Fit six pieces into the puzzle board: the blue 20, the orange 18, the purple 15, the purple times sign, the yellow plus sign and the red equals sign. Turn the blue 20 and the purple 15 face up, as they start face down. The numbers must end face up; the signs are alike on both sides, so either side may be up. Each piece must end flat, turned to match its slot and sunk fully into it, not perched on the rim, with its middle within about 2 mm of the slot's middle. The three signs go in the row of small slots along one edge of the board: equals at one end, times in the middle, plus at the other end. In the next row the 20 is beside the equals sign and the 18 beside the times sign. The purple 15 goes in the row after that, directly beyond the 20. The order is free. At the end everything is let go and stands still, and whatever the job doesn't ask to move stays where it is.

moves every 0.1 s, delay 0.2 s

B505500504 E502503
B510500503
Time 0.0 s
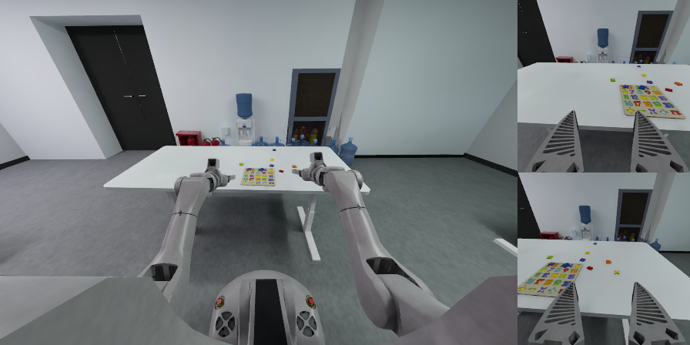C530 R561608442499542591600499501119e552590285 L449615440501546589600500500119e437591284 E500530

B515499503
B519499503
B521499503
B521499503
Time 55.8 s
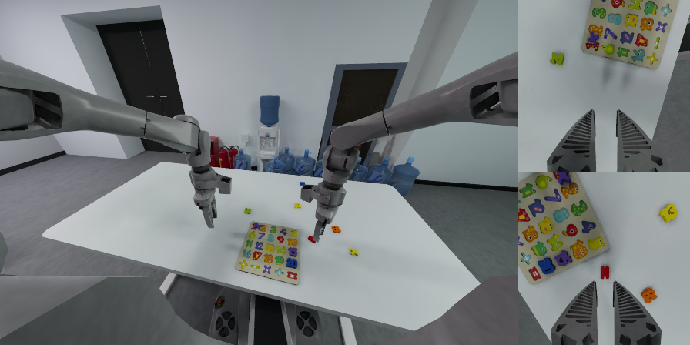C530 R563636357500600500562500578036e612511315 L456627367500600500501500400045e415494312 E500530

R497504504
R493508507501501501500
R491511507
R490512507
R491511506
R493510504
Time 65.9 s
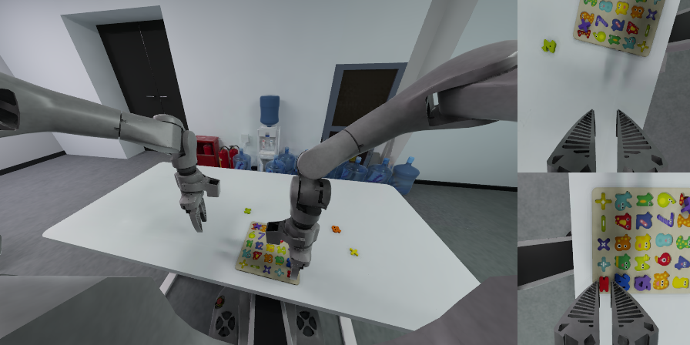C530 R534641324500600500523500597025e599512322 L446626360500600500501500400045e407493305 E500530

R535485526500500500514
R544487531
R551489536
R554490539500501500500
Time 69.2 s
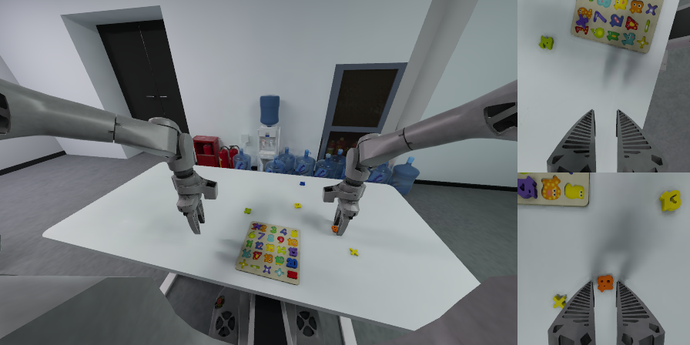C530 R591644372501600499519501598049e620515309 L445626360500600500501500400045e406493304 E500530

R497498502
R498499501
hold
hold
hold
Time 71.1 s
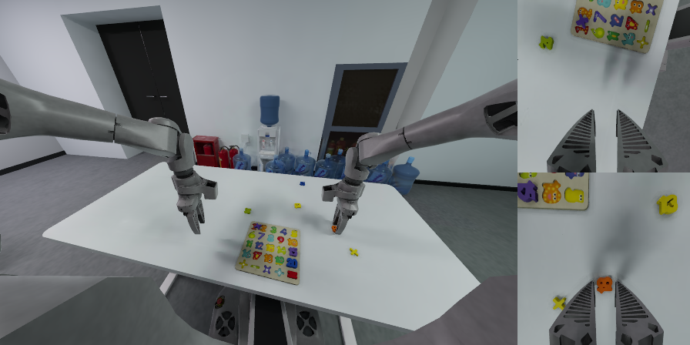C530 R590643373500600500519500598041e620515309 L445626360500600500501500400045e406493304 E500530

R500501499500500500491
R500501499500500500491
R500500500500500500493
R500500500500500500495
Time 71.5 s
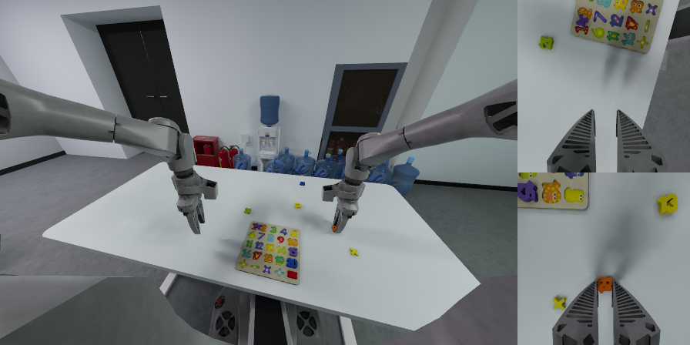C530 R590643373500600500519500598030e620515309 L445626360500600500501500400045e406493304 E500530

R500500500500500500495
R499495499500499500506 L500497499
R497490498 L500493499
R490485496501491500500 L500491499
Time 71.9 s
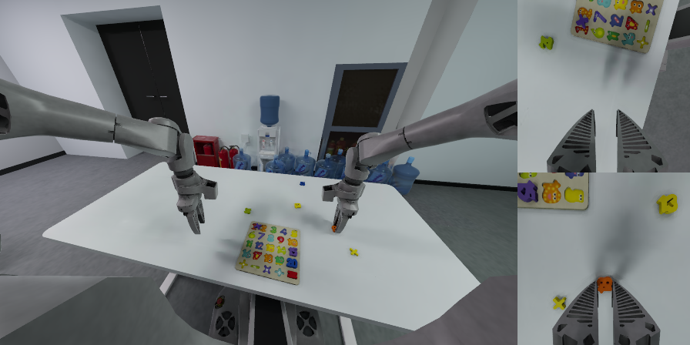C530 R590643373500600500519500598030e620514308 L445626360500600500501500400045e406493303 E500530

R485484493500484500500 L499492500
R475484490500475501500 L499500500
R471486489500470500500 L499508499
R467488487500466500500 L499509499
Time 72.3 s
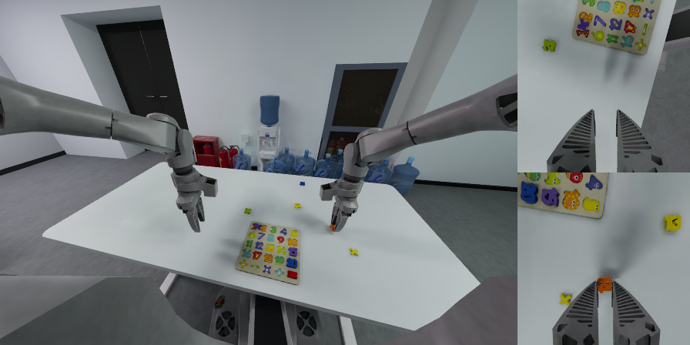C530 R584638370500600500498500600030e620510308 L446624360500600500500500400045e405492303 E500530

R468491487500464500500e497491501 L498507499
R467493486500463500500e497495502 L499503500
R466494486500463501500
R466495485499463501500
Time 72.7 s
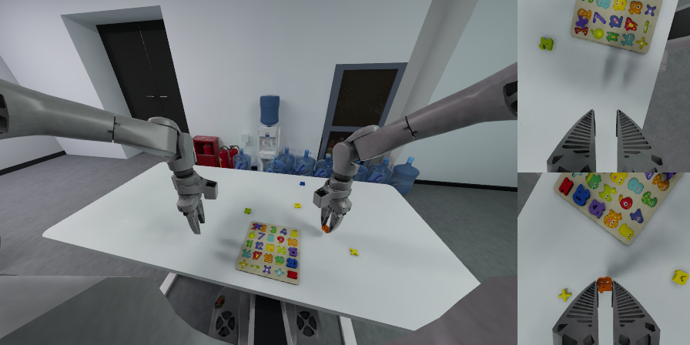C530 R572634365500600500450500587030e618505308 L445626359500600500501500400045e405493303 E500530

R468495485499463500500
R468496486500463500500
R467497486500463500500
R467498486500463500500
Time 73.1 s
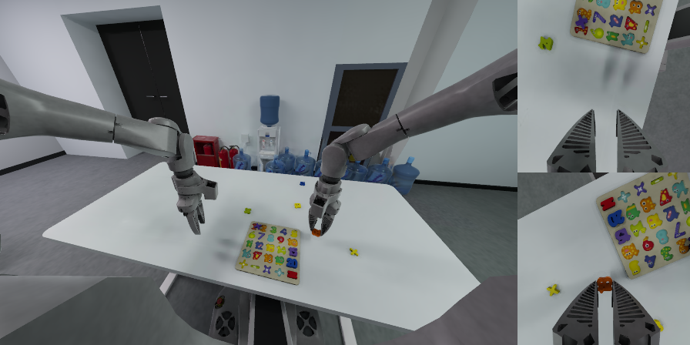C530 R560633359500600500413500550030e614503311 L445626360500600500501500400045e406493303 E500530

R467499485500463500500
R468500484499463500500e482505514
R469501484499463500500e480507514
R470504482499464500500
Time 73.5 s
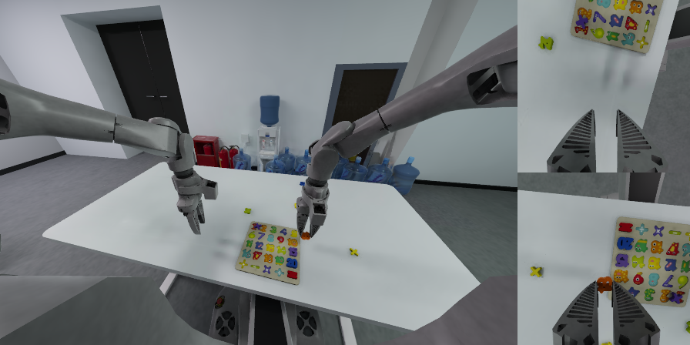C530 R547632355500600501400500499030e607502317 L445626360500600500501500400045e406493303 E500530

R469504483499464499500
R469504483499464499500
R469505482499463499500
R471505483499465499500
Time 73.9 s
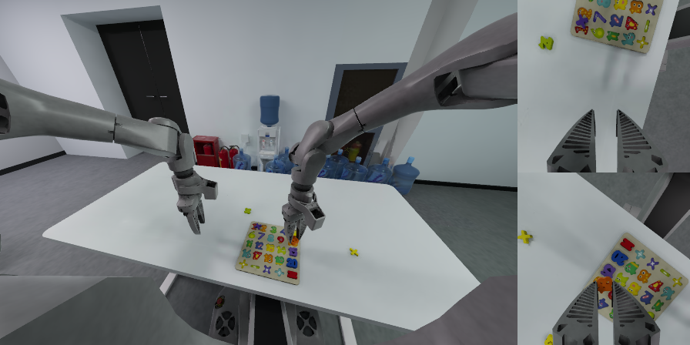C530 R534633350500600501414500449030e597504322 L445626360500600500501500400045e406493303 E500530

R473506483499468499500
R476506484499472499500e479515508
R478507485499474500500e480516507
R482509486498478500500
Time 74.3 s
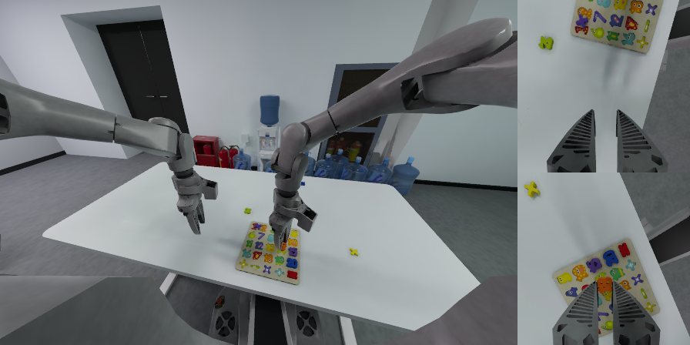C530 R523634345500600501446501416030e587507326 L445626360500600500501500400045e406493304 E500530

R482508487499481499500
R484508490500485499500
R486509491499488500500
R491509493499493500500
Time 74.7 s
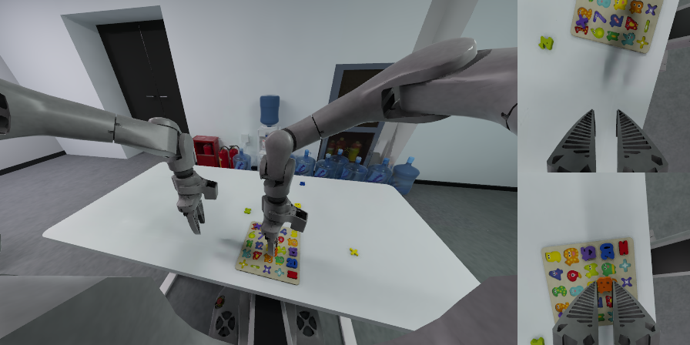C530 R516637341500600501471501404030e581512328 L445626360500600500501500400045e406493304 E500530

R495508495
R497504498
R499502501
hold
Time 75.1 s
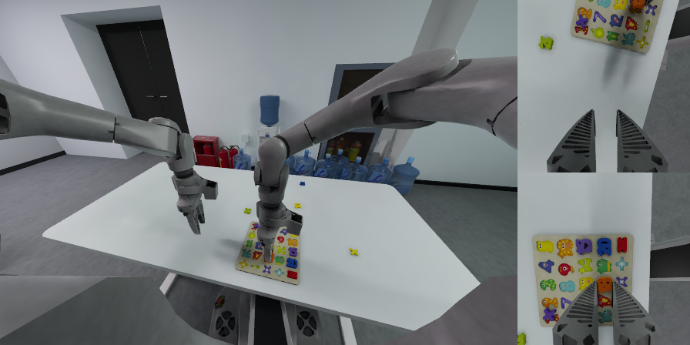C530 R514640339500600499476499403030e578514329 L445626360500600500501500400045e406493304 E500530

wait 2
R498501501
R497503501
R497503500
R498503500
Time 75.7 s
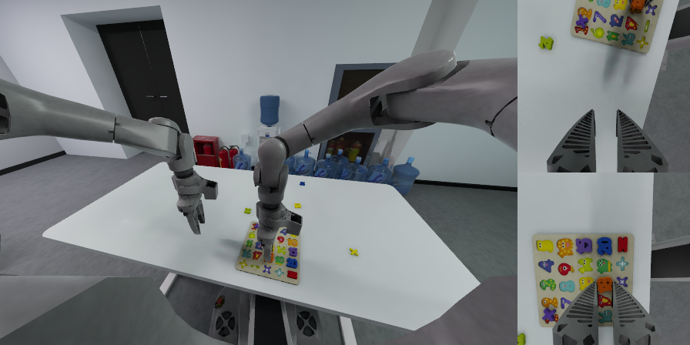C530 R513641340500600500476500403030e577515329 L445626360500600500501500400045e406493304 E500530

R499502500
R500502500
R501502501
R501502501
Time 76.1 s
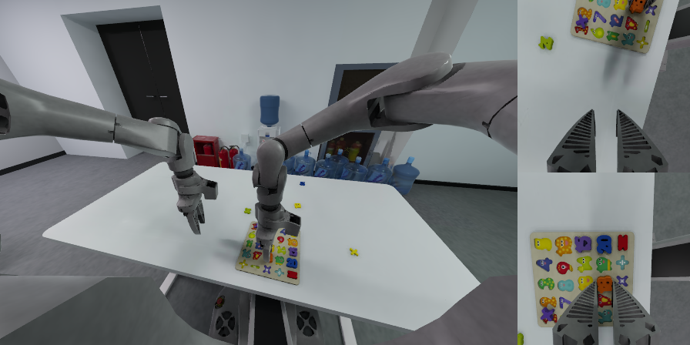C530 R512641339500600500476500403030e577515329 L445626360500600500501500400045e406493304 E500530

Re497495500
Re497495500
hold
hold
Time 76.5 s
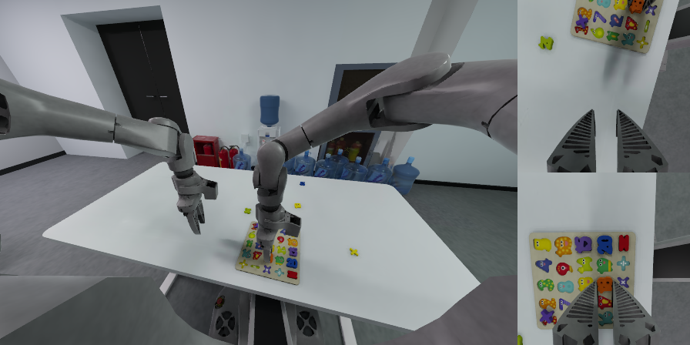C530 R513642340500600500477500403030e576515329 L445626360500600500501500400045e406493304 E500530

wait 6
R500501499
hold
R500501500
R500502500
R500502500
R500502500
R500502501
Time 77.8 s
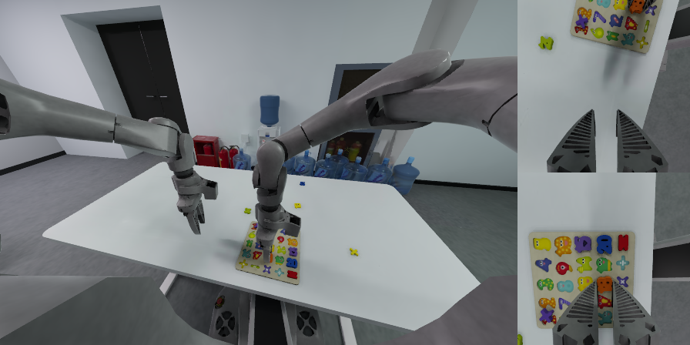C530 R513642339500600500476500403030e576514329 L445626360500600500501500400045e406493304 E500530

R500502501
hold
hold
hold
